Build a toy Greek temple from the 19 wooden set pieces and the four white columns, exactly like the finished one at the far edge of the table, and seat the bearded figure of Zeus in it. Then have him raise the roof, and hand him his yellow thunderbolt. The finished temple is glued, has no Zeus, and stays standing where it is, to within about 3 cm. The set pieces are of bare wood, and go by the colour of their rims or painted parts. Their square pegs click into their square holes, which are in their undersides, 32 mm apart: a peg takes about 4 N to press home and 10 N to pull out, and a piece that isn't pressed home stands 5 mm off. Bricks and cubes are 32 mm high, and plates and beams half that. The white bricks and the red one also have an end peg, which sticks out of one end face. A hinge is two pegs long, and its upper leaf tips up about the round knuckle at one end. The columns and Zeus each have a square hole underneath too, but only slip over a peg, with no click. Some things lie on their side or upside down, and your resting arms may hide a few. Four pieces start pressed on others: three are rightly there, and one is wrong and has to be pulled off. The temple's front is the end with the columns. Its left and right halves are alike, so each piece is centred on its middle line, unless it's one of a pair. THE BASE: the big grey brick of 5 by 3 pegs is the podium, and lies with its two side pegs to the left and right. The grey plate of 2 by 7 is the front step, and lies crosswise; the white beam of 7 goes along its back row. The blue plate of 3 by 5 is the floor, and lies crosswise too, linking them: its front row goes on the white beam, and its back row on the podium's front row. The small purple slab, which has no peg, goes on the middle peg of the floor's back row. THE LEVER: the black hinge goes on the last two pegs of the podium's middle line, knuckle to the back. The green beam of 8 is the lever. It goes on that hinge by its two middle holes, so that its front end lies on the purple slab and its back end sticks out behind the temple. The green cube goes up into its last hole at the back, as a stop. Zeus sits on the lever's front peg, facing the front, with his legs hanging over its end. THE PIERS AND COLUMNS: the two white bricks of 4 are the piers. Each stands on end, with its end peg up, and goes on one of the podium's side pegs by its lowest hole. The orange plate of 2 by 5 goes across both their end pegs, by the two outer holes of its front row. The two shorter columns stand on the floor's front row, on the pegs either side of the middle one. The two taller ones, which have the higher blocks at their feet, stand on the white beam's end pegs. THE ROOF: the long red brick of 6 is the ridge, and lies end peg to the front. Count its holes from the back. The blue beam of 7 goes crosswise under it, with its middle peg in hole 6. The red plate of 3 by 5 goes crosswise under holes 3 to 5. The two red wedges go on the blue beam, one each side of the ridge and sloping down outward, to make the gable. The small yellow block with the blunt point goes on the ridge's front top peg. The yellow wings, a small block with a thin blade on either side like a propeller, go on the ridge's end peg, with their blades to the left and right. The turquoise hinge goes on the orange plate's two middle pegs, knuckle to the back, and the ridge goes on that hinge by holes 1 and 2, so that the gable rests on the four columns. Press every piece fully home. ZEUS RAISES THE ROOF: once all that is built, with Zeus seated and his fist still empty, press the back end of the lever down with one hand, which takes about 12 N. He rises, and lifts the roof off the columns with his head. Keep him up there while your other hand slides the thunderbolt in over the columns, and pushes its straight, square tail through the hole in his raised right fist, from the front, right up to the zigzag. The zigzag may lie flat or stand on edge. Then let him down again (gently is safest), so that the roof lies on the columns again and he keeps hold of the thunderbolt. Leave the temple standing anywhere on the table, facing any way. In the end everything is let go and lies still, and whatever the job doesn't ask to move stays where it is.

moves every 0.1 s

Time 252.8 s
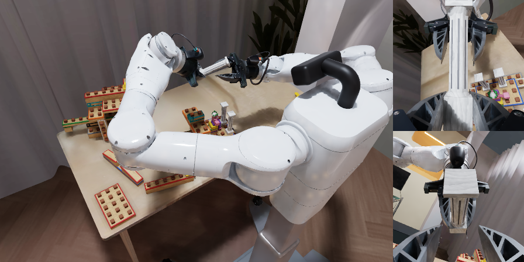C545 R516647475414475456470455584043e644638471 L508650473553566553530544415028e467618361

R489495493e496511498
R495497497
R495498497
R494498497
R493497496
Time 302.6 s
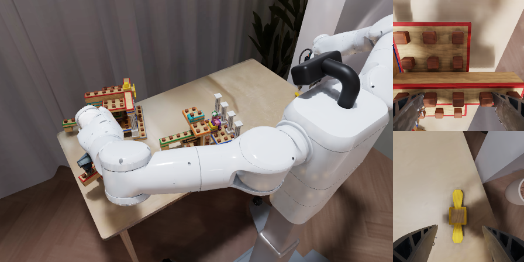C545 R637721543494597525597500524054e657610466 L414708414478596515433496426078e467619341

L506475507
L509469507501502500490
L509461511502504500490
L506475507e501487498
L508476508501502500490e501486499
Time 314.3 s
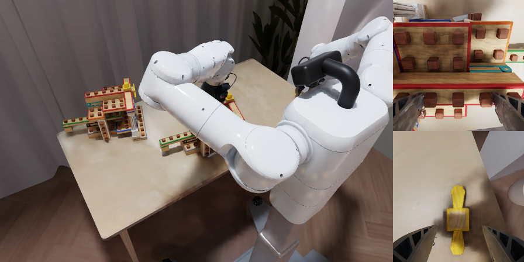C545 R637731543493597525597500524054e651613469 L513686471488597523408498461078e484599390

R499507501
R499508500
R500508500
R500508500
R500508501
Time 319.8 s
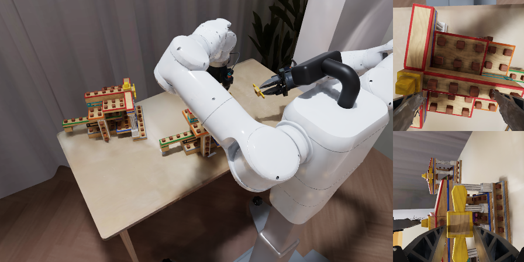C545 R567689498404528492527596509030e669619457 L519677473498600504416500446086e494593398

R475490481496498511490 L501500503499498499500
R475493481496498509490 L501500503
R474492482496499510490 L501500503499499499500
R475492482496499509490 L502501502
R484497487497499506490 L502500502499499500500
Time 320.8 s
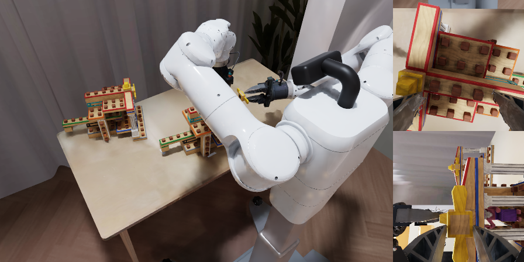C545 R549687486401503488503600501030e655620468 L520679473499600501417500444086e497592400

R494504497499499502490 L501498502
R494503498 L501499502
R494505498500500502490e495507502 L501499502500499499500
R494504498e496508502
R496502498 Le506496502
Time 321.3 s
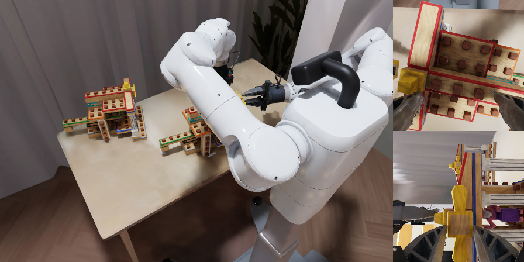C545 R546689484401500487500600500030e652623470 L521679474500600500418500443086e497592401

Le506496502
hold
hold
hold
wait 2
R498502500499501501490 L500503500499500500460
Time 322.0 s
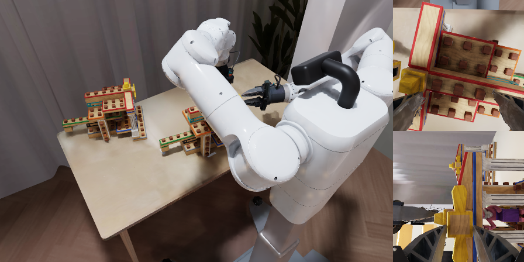C545 R546688484401500488500600500030e652623470 L521679474500600500418500443080e498591401

R496504499498502501490 L500507500499501500460
R496506497498502500490 L500508500499501500460
R498504498 L500505500499500500460
R499502498 L500502501500500500460
L500501500500500500476
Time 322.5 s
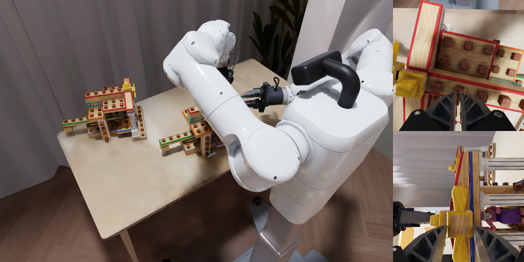C545 R545690484401499490499600499030e650624470 L521681474501600499418500443002e499593402

hold
hold
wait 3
L500503500
L500506500
L500507500
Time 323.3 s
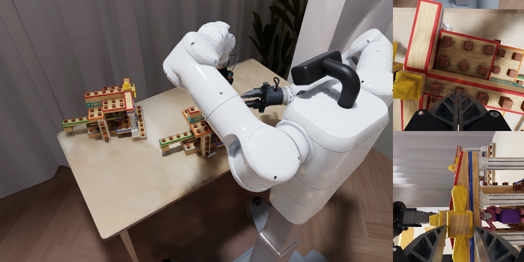C545 R545690484401499490499600499030e650624470 L521682474500600499418500443000e499593402

L500507500
L500507500
L500505500
L500506500
L500500500
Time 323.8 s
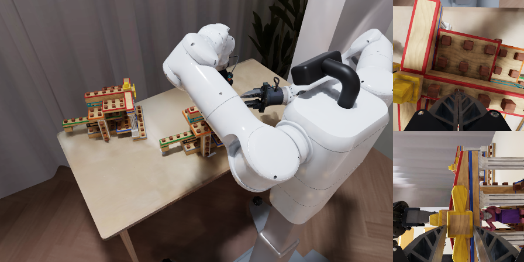C545 R545690484401499490499600499030e650624470 L521684474500600499418500443000e499594402

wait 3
L500502498
L501505497499500500500
L501506496
L501505497
L501505497
L501505497
L501505497
L501505497
L501505497
L501505497
L501505497
R500500500500499500490 L501505497
R499500499500497500490 L501505497
R499501499500496500490 L501505497
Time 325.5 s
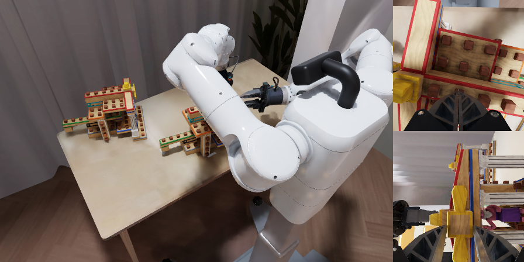C545 R544690484401499488499600498030e650624471 L521684474500600500418500443000e499594402

R499501500501496500490 L501505497
R498501499 L501505497
R495500498 L501505497
R495500497 L501505497
R498500498 L501505497
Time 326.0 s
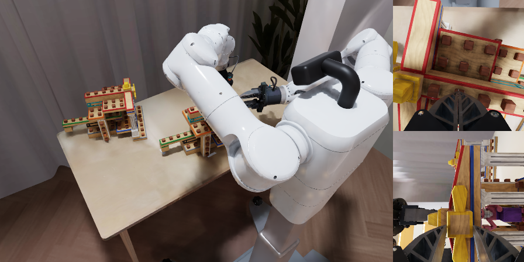C545 R543690483401499485499600499030e648624472 L521684474500600500418500443000e499594402

L501505497
L501505497
L501505497
L501505497
L501505497
L501505497
L501505497
R498500499 L501505496
R496500498500499499490 L502506496
R495499497 L503506496498501499500
R495499496 L504506496
R494499496500499501490 L504506497
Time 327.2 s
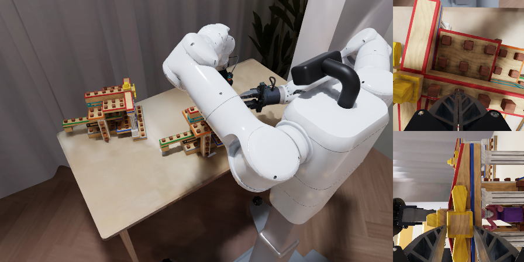C545 R541690482401500485500600499030e647624472 L521684474500600499417500444000e499594402

R493498495 L505506497
R496499496 L505506496
R500500500 L500500500500500500500
hold
hold
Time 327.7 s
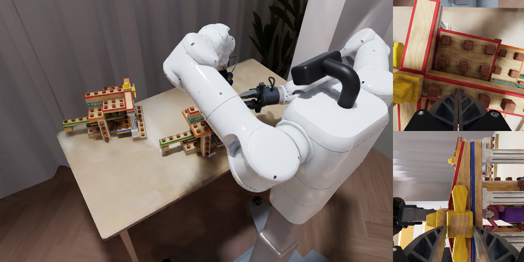C545 R541690482401499484499600499030e646624472 L521684474500600499417500444000e499594402

hold
hold
R499500499500501500514 L500494499
R499500499500501500514 L500488499
R500500500500500500511 L500483500
R501500503 L501483501
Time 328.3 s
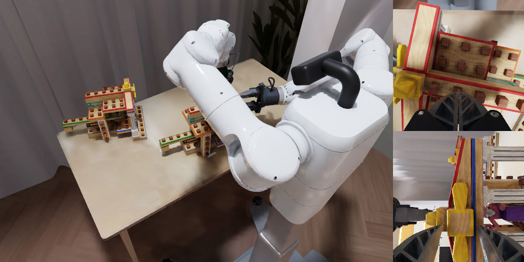C545 R541690481401499484499600499043e647624472 L521680473500600498417499444000e499592401

R515500504502499499500 L496485498501499500500
R528500504503497498500 L491488495501498500500
R532503508508494496500 L487490491501498500500
R529504508512490494500 L486492488501498500500
R526503511513488493500 L483495487502497501500
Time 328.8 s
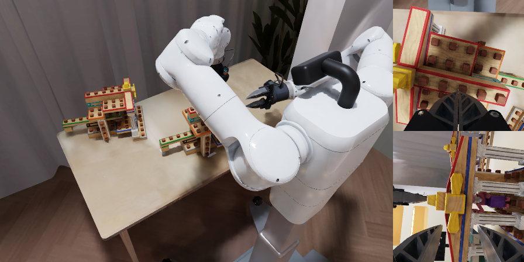C545 R553692482405509470506599512043e651622470 L515675470500600500419500441000e495588396

R525504511513488493500 L483496487502497501500
R523505510513488494500e504496498 L483499487
R522505509513488494500e503497498 L483501487501498501500
R521504511513489494500 L483502486501497501500
R521503510513489494500 L483501486501497500500
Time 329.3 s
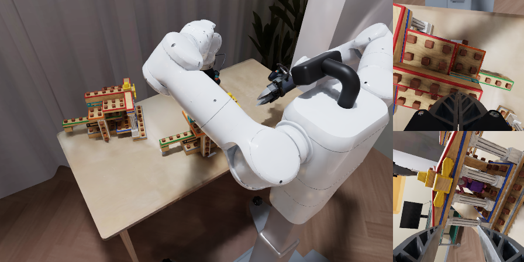C545 R566695485416529454512592537043e651619470 L506675463498600502422500437000e489586388

R520504509513488494500 L482503487501497500500
R520505508513488493500 L482504487502497501500
R519505508513488493500 L483503487502497501500
R519504508513487494500 L483503486
R519504508513487494500 L483504487501497500500
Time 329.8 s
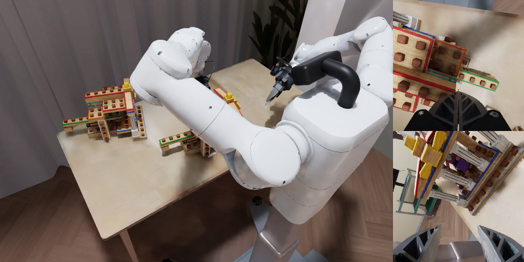C545 R576698488434550444511580560043e648614471 L496677456497600505425501434000e483587379

R519504508513488494500e501494499 L483504487501497501500
R519504508513488494500e502494498 L482503487502497501500
R517503507512488495500 L483503487502497500500e488507481
R517503506512487494500 L483504486501497500500e488508482
R518504506513487493500 L484504487501497501500
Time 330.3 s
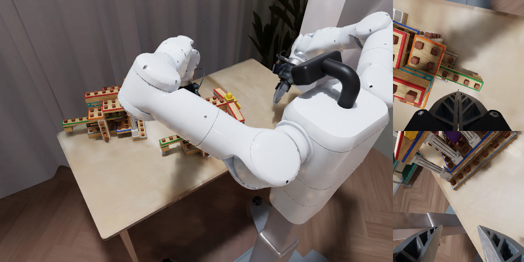C545 R587702491455571445503563578043e648610470 L487679449496600507429502430000e478589370

R518504507513487494500 L483504487502497501500
R518504506512487494500 L483503487502497500500
R518505505512487494500 L483503487501497500500
R518504505513487494500 L483503487501497501500
R518504505513487494500 L483504487501497501500
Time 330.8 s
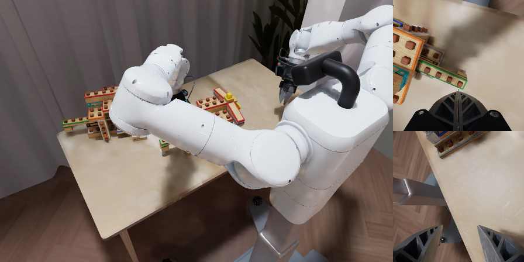C545 R597705495477587456489543590043e649604469 L478681442494599509432502426000e474591362

R518504505512487494500 L483504487502497500500
R519505505512487494500 L482504487502497500500e492511480
R519506505512487494500 L482504486501497501500e493512481
R519506504512487494500 L484504487501497501500
R519506504512487494500 L484503488502498500500
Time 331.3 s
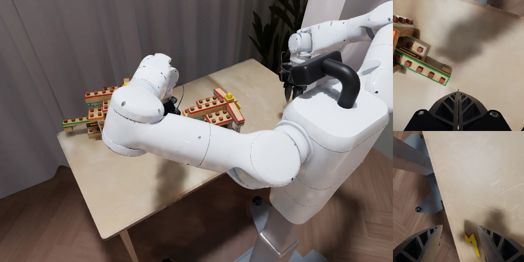C545 R606708498496596472473526593043e652599466 L470683436492599511436503423000e471595353

R520506504511488494500 L483503487502498500500
R521507504511488494500 L483503487501497500500
R521508504512487494500e513500492 L483504487501497500500
R521509504512487493500e513501492 L482503487501497501500
R519511503511488494500 L482503488
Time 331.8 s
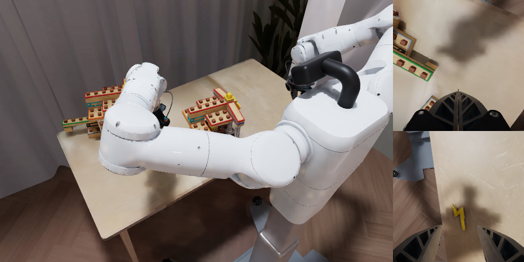C545 R618712503513599498451508587043e657598462 L460686428491599512440504420000e470599344

R517511502510489495500 L485503490501498500500
R513508500506493496500 L489502492e498509488
R508509499504496498500 L492501494e499508490
R505511501503496498500 L493500497501499501500
R504512498502497498500 L493500497
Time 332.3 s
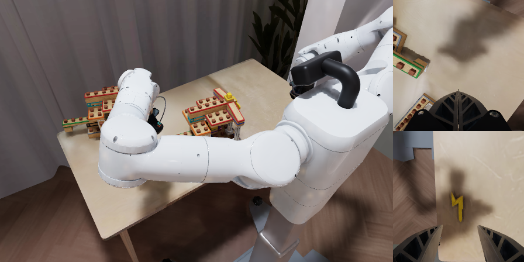C545 R623717504518598510442502581043e658598461 L455687425490599513441505419000e469602340

R503510499502498499500 L495500497
R502508500502498499500 L496500498
R502508500502498499500 L496500498
R502508499501498499500 L495500497501499500500
R502506499501498499500 L496500497
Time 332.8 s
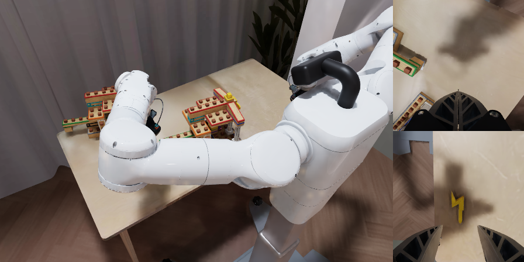C545 R624721504519597515439500579043e657599462 L453687423490599514442505419000e469603338

R501504500 L498499499
hold
hold
hold
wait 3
R500503500
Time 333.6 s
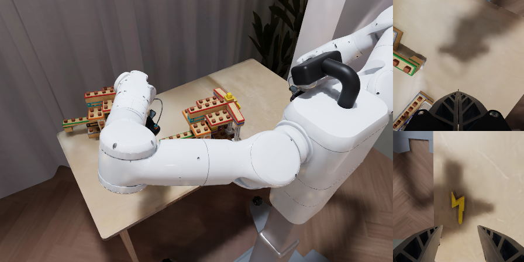C545 R624722504520597516438500578043e657600463 L453687423490599514442506418000e469604338

R500506500
R500507499
R500507499
R500508499
R500508499
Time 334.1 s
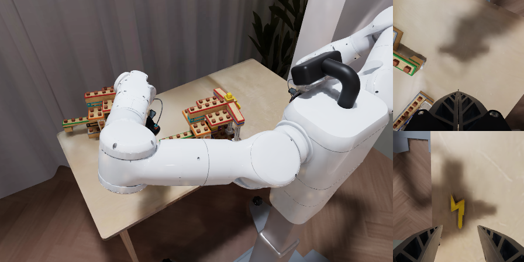C545 R624725504520597516438500578043e656602464 L453687423490599514442506418000e469604338

R500508499
R499507499
R500507500
R501507500
R501508500
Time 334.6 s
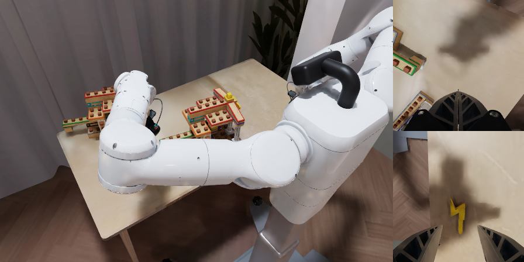C545 R625729504520597516438500579043e655604466 L453687423490599514442506418000e469604338

R500508500
R501508500
R501507499
R501507499
R500507500
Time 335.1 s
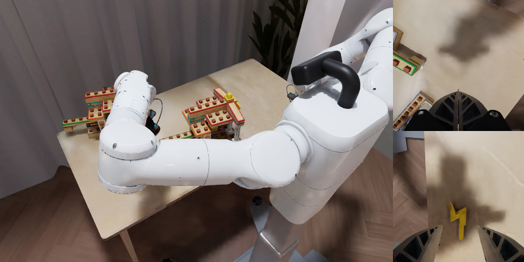C545 R625732505520597516438500579043e653606467 L453687423490599514442506418000e469604338

R500508500
R500508500
R501508499
R501507499
R500507499
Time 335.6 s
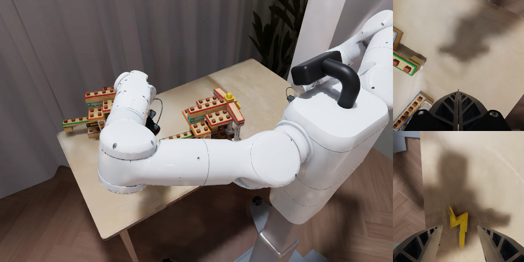C545 R625736505520597516438500579043e652608468 L453687423490599514442506418000e469604338

R499507500
R500505499
R500502499
hold
hold
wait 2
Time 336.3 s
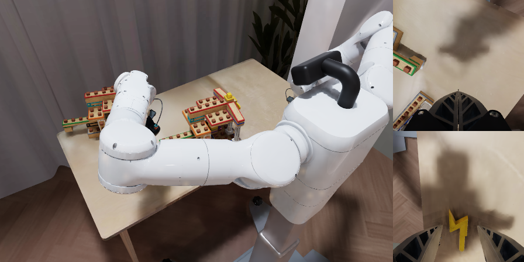C545 R625737505520597516438500578043e651609469 L453687423490599514442506418000e469604338

R500500499500499500460 L506495505503499496531
R500500500500499500460 L511489510505499492531
R500500500500500500471 L512485513506499491521
R500500500500500500480 L512485513506498491500
R500500500500500500480 L512486513506498491500
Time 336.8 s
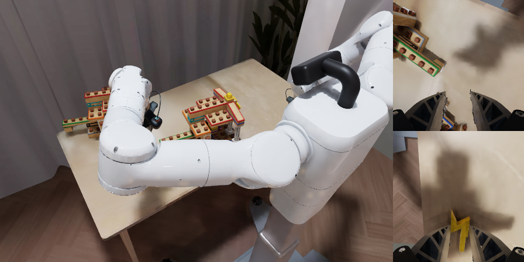C545 R625738505520597516438500578021e652608468 L459682428504597522446521418030e470604337

R501500500500500500480 L512486513506498490500
R499485500500499501490 L511487512506498490500
R498470499500499502490 L509488511506498491500
R497474501 L506492507504499494500
R488478498500498506490 L505494505503499495500
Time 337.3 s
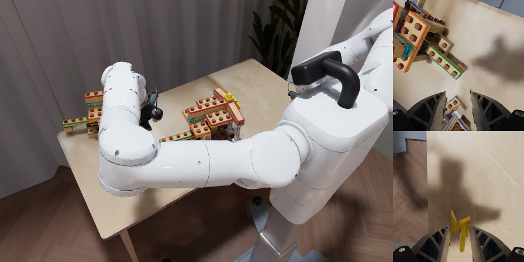C545 R624729504517597516436498577021e656604465 L464676433518593532453536420030e470604336

R481476494499496509490 L507494506504499494500
R476471494499495510490 L508493507504499494500
R485481497500497506490 L505496504502499496500
R482484496500497507490 L504495504503499496500e499506498
R476482491499496509490 L506494506504499494500e499507498
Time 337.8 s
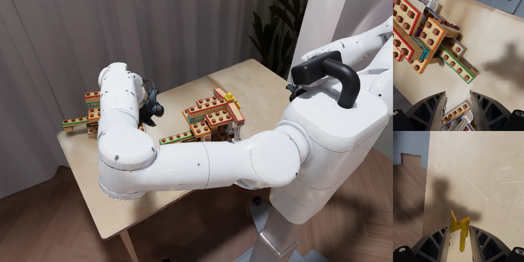C545 R614718501502599515432490573021e663600458 L468673436526589538458546422030e469605335

R471477492499495511490 L507493507504499493500
R482485495499497507490 L504495505502500496500
R482486495499497507490 L504495504502499496500
R475483491499496510490 L507494506504499494500
R470479491499495512490 L507493507504499493500
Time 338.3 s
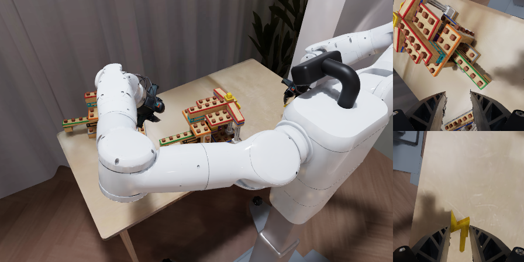C545 R602709498484598512429480568021e667598454 L471669439535583544464555424030e469606335

R482487495499497507490 L504496503502499496500
R482487496500497507490 L504495504503499497500
R475483492499495511490 L507494506504499494500
R472480491499495512490 L508493507504499493500
R472480492499495511490 L507493507504499493500
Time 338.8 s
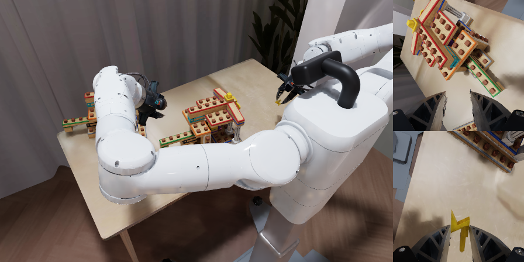C545 R590701494467594509428469562021e670597450 L474666442542576549471563428030e469608334

R470480491498494512490 L507492507504499493500
R473481492499495512490e501496497 L506494506504499494500
R474481493499495512490e500496498 L507493507504499493500e499508499
R473481491499494511490 L508492507504499492500
R474482493499495511490 L507493506504499494500
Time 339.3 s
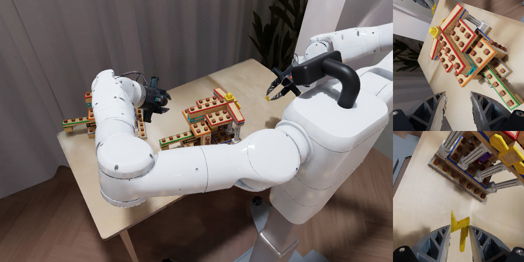C545 R576692489447585502430456556021e671598449 L478662446550566556481571432030e469610334

R473480493499495512490 L507493507504499494500
R471479492499494513490 L509493507504499492500
R473480493499495512490 L508493506504499493500
R474480494499495511490e499508504 L507493507504499494500
R472479492499494512490e498510506 L508492508504499493500
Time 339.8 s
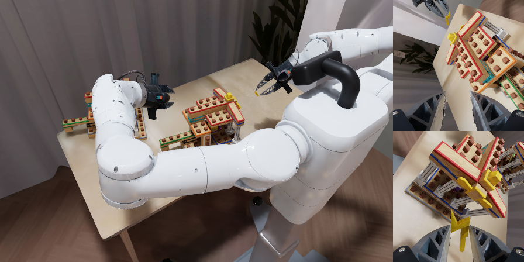C545 R562681485431572494436442550021e672603451 L482658449557555562492578438030e468611334

R474482492499495511490 L508494507504499493500
R474482492498495511490 L508494507504499493500
R472480492498494512490 L509493507504499493500
R474481493499495512490 L509493507504499494500
R474482492499495511490 L510493507504500493500e499509501
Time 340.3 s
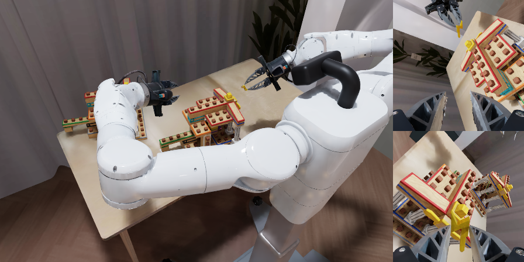C545 R548671481418555485445430546021e670608455 L486654453561542567503583444030e468613335

R472482490498494511490 L510493507504500493500e499510502
R473483491498494510490 L508493507504499493500
R473484491498495510490 L509492508504499493500
R472482491499495510490 L511494509503499493500
R472482490499495510490 L512493509503499493500
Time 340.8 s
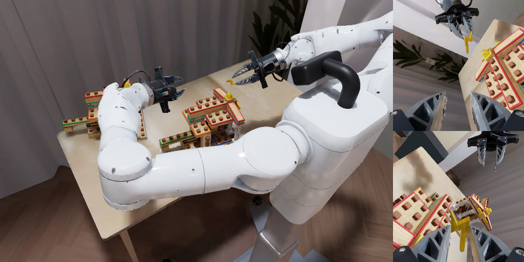C545 R533661476411537475455422543021e659602462 L491649457565529571515586451030e468615336

R483489494499497506490 L507497505502500496500
R483490494499496506490 L507498506502500497500
R475483493499496509490e482502512 L509497510503499495500
R473482491499495509490e480503512 L511498510503499495500
R482488493499496506490 L508500506502500497500
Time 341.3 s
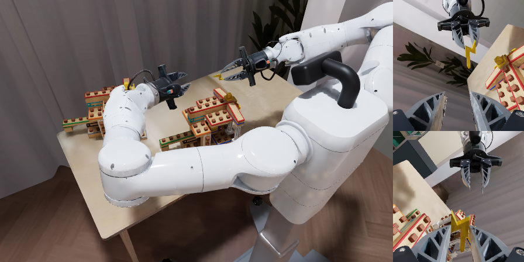C545 R522653472408524468464417542021e651601467 L495647461566520573523587456030e467617338

R485491496499498505490 L507500506501500498500e499508504
R485490496499498505490 L507500507501500497500e499509504
R486491495500498504490 L507500506
R489492496500498504490 L506500505501500498500
R491494497500498503490 L504500505
